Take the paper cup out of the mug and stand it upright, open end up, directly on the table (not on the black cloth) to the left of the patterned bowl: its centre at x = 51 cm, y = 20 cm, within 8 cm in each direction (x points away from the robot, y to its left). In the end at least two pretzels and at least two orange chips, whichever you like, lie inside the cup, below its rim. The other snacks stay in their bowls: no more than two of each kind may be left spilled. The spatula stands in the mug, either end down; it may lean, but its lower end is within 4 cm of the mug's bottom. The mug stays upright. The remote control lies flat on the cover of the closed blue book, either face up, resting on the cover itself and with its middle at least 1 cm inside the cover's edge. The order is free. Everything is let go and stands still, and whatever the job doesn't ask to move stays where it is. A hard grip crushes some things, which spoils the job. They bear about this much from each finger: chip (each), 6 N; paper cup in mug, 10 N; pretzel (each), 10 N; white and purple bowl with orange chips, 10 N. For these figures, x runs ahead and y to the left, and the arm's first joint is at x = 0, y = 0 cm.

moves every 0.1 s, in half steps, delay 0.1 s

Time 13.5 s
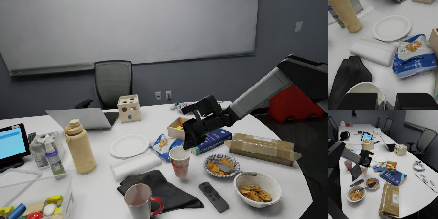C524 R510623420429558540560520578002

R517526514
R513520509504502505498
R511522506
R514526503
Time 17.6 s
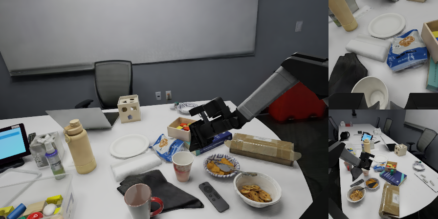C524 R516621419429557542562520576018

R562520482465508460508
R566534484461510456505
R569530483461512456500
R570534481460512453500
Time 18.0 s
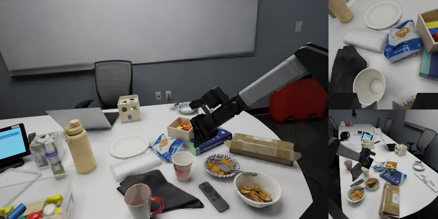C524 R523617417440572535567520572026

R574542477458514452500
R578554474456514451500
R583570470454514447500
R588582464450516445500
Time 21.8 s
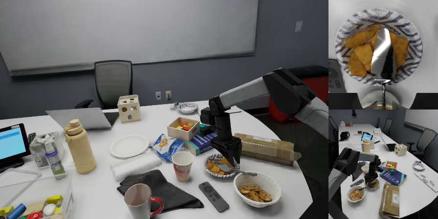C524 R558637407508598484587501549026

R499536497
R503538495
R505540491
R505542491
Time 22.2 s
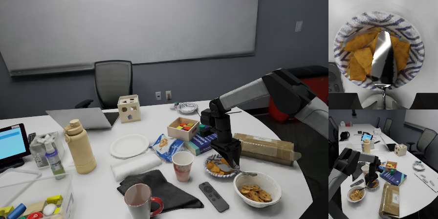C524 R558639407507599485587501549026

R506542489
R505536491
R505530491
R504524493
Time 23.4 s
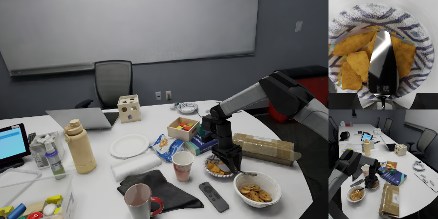C524 R559645406507599485587501549026

hold
R500498500500500500474
R500498500500500500474
R500498500499500502488
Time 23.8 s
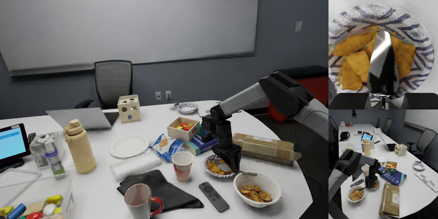C524 R559645406507599485587501549005

hold
hold
hold
hold
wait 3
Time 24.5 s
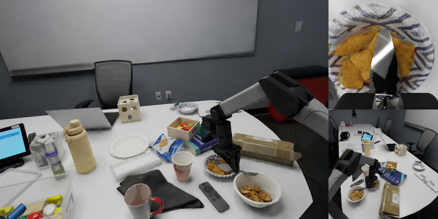C524 R559645406507599485587501549005

R504466502504498505496
R507436504507496508496
R494394503514490519496
R474358511525486530496
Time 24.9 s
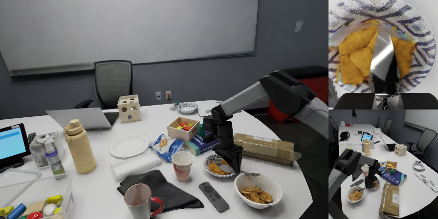C524 R560644404508598484587501549005

R435346510534482542496
R403352506538478551496
R380374491537476552496
R370394474534472551496
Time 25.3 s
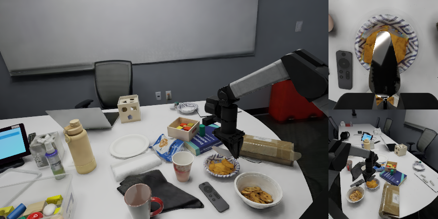C524 R555625404494600499584506555005

R371404468532474550496
R372404471531476551496
R380408477532480550496
R385412485530484549496
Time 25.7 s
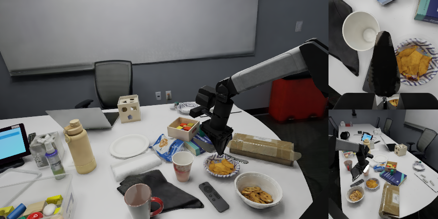C524 R538615398475596510573512567005

R398420487526488544496
R399428485524488543496
R399432481524488543496
R402432478523488540496
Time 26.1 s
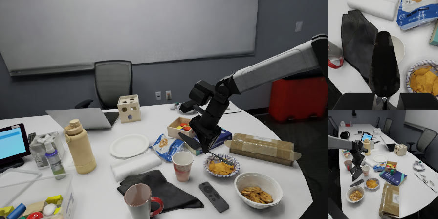C524 R524610395458589519565515575005

R398432478524488543496
R393430482526488544496
R399432485526490544496
R396432486526490544496
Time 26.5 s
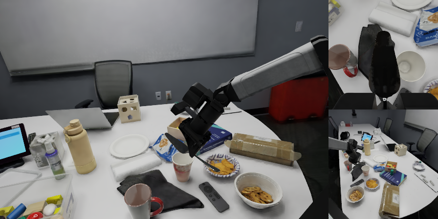C524 R510608390443579522555516582005

R393436482527490542496
R399442485526492540496
R397452484526492540496
R399466484527490538496
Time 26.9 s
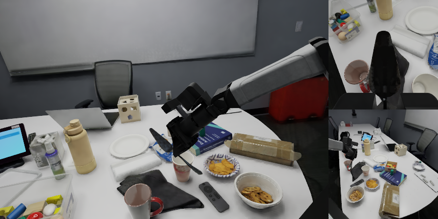C524 R495602385428565525546516587005

R405478486525492534496
R406486485526490532496
R404484484527490531496
R404474484527490533496
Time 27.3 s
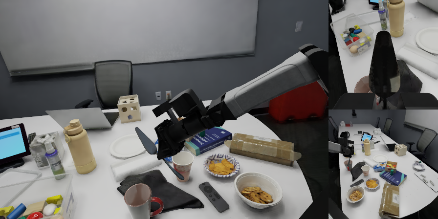C524 R484602382420553526539515591005

R397460484530488537496
R391442486531488540496
R391430490530490541496
R416430495524492536496
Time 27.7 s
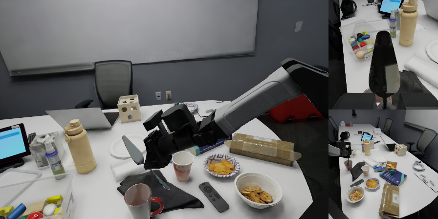C524 R470605377412540525531509595005

R431438496522494530496
R439446499520496527496
R440454497519496524496
R447458493517496523496
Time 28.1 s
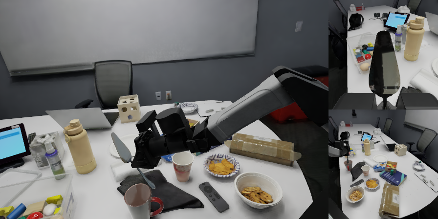C524 R462602376408529524527506596005

R454460493516496520496
R458460493514496519496
R459456496513498518496
R461456497513498518496
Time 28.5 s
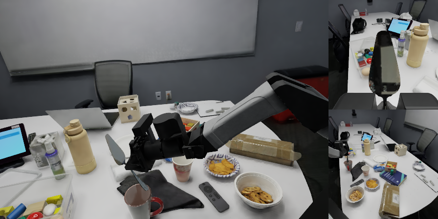C524 R459602375406525523525504597005

R462458495513498518496
R466460495512498516496
R472464496509498512496
R476466498508498511496
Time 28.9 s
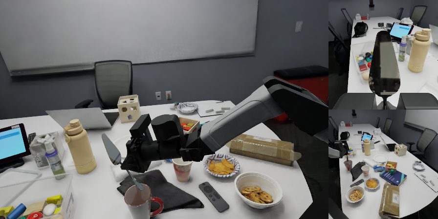C524 R456601374405521522523502597005

R479464500508500511496
R482466499508500511496
R482468499507500508496
R482470499507500508496
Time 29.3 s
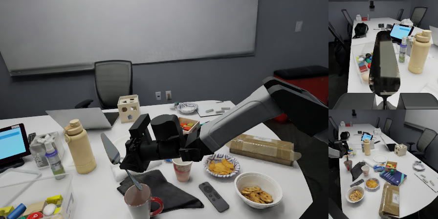C524 R455601375405520522523501597005

R485474499505500507496
R492482498504500505496
R496494500
hold
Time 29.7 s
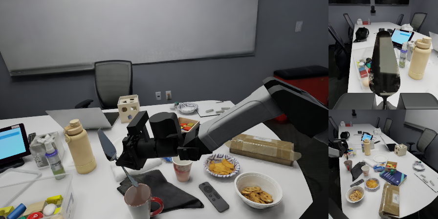C524 R453597374404516522523500597005

hold
hold
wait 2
R507532499
R510562499
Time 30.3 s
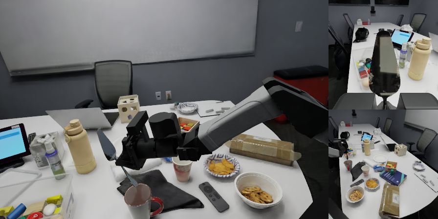C524 R453597374404515523523499597005

R513566498
R520592497
R523598496
R521586495
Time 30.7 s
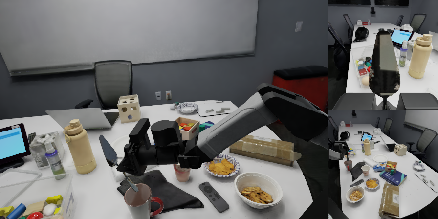C524 R453604374404514523523499597005

R521576495
R518560496
R517550498
R515544497
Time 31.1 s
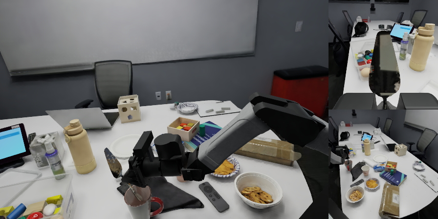C524 R455614374404516523523499597005

R518544496
R518544496
R518544496
R518544496
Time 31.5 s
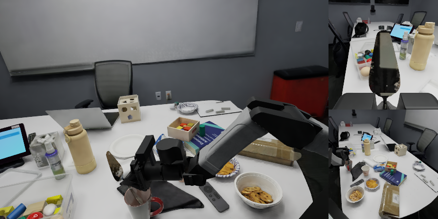C524 R455617374404514523523499597005

R518544496
R520546497
R520540497
R518534496
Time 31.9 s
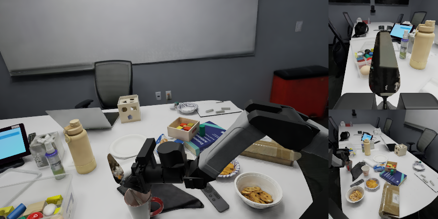C524 R455619374404513523523499597005

R518530496
R515526497
R517528498498500495540
R517528498498500495540
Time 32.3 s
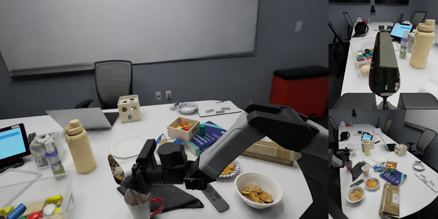C524 R456620374404513523523499597008

R515526497498500495540
R508514498497500496535
R503504499498500499517
R502502501498500499509
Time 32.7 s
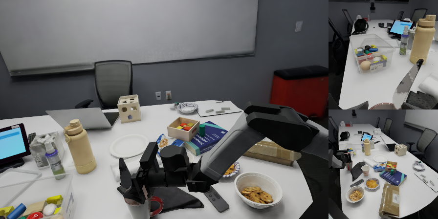C524 R457623373404515523523499597065

hold
hold
hold
R514492496
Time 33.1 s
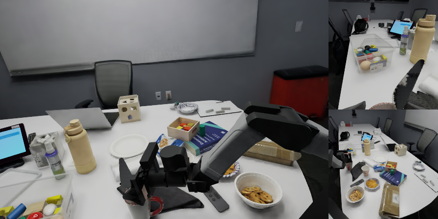C524 R457623373404516523523499597069

R526482494
R547462489
R554424489
R566416484
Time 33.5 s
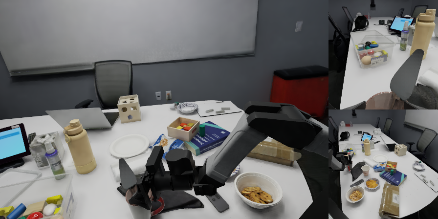C524 R464626371404519522523500597069

R563404485504500509500
R547396489505500516500
R547398494503508515500
R552404497501518514500
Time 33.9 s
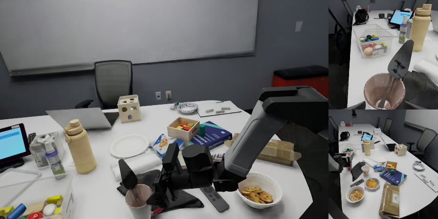C524 R478623368406524522523500597069

R540416502501518514500
R540426502498526512500
R545438502494534511500
R564450501490544506500
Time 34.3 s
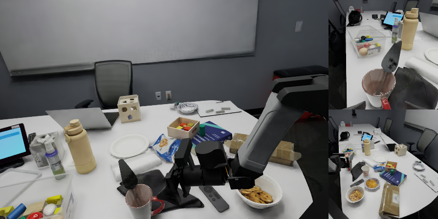C524 R487620368408525531532499595069

R566456504490550506500
R569466508490554506500
R573482513489556503500
R579498514488556500487
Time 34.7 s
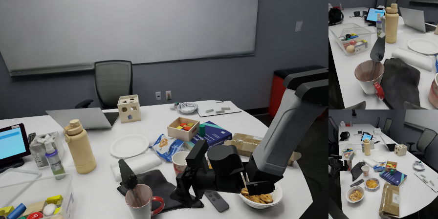C524 R499620367418528549551501586069

R581510515488556498487
R558500511491544500500
R554504509490542501505
R558508507490544501500
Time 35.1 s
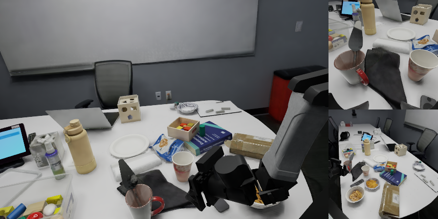C524 R511626368434534566571501570056

R550504505492536502500
R558514502491538500500
R563520502491542500500
R552516501492536498500
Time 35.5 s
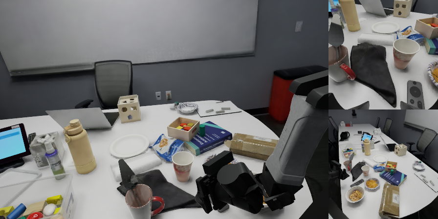C524 R520631368447538576583502556056

R557522500493536496500
R557524500493536496500
R557526500493534496500
R542518498495526497500
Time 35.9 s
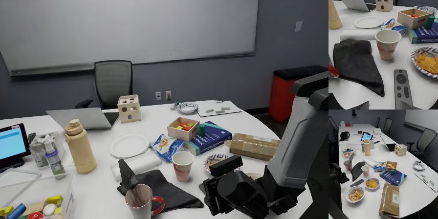C524 R527635368459541581590502544056

R537518500495522497500
R530518499495520497500
R529518498497518496500
R523516496497516496500
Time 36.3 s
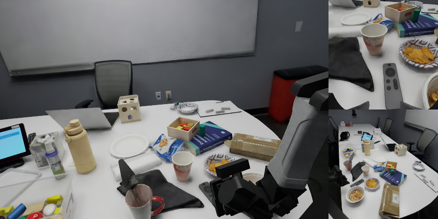C524 R534638368470544584594501533056

R516510495497514496500
R509506496498512499500
R504502497499512502500
R502504496499512502500
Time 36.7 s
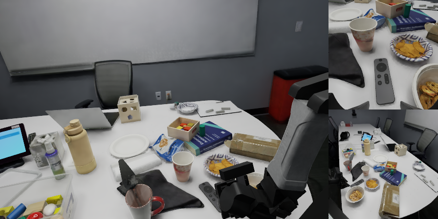C524 R537641368475546585596499528056

R499502497499510502500
R493496496499506502500
R490492497
R486490497
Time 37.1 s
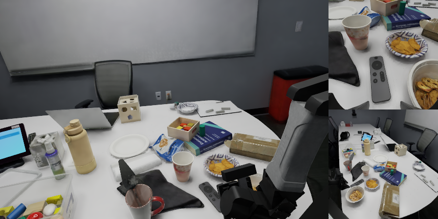C524 R540642368479547586597498524056

R483490498
R483490498
R485490499
R492494498
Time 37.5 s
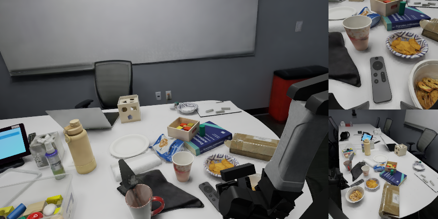C524 R538642368479547586597499524056

R498496499
hold
hold
R496496500
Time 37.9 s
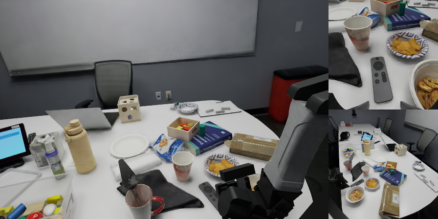C524 R538642368480547586597499523056

R496496500
R496496500
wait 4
R495516513
R493530526
R489542533
R492548535
R494538528
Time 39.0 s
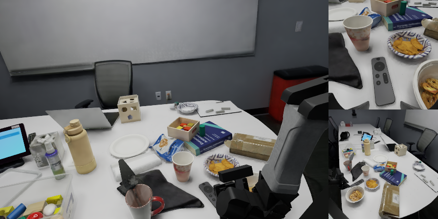C524 R537645370480546587597500523056

R489530519
R486526513496494503500
R487530511496494503500
R492532511496494500500
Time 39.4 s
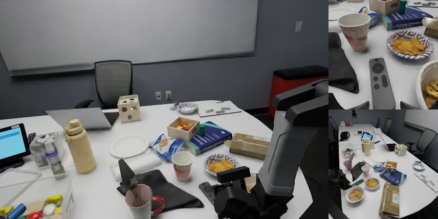C524 R537647373480544587597500522056

R493534512496496500500
R494532511496496500500
R494530511496496500500
R496526507495494497500
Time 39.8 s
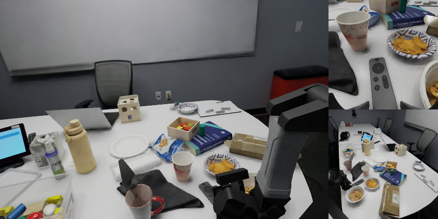C524 R536650374480544588597501522056

R497522505495494497500
R498518504495494497500
R499518502495496497500
R501520503495496497500
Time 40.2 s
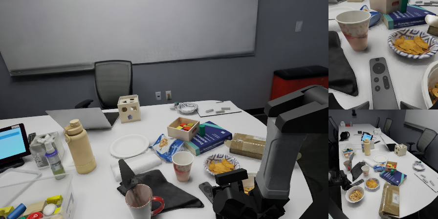C524 R535651375479544588597501523056

R501520503495496497500
R504518502495496497500
R503512499
R499504497
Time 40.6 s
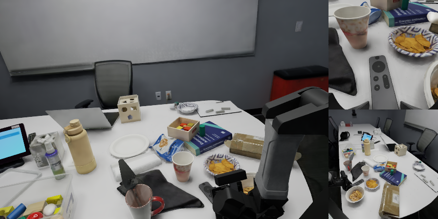C524 R536653375479546586597500524056

hold
hold
R504502500
R504502500
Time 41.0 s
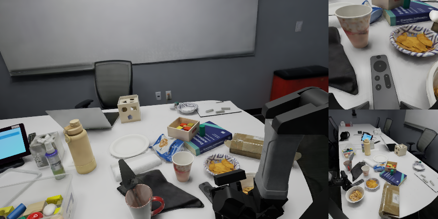C524 R535653375478546586597501525056

R504502500
R505502498
R504502500
R504502500
R504502500
R504500500
R504500500
R504500500
R504500500
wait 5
R500498500500500500460
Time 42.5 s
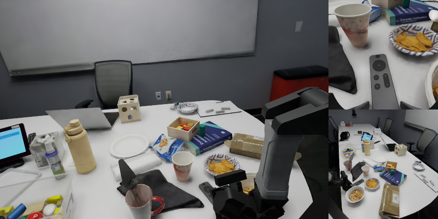C524 R536653375478546586597500525056

R500498500500500500460
R500498500500500500460
R500498500500500500460
R500498500500500500460
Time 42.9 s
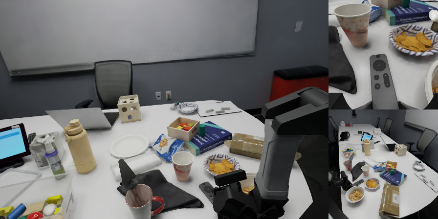C524 R536653375478546586597500525044

R500498500500500500460
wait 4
R500464500
R500432500
R501394510
R490366522
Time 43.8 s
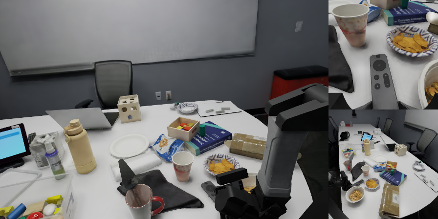C524 R538648375479547586597498525044

R493384546
R508416564
R522452567499496493490
R526468569500492491490
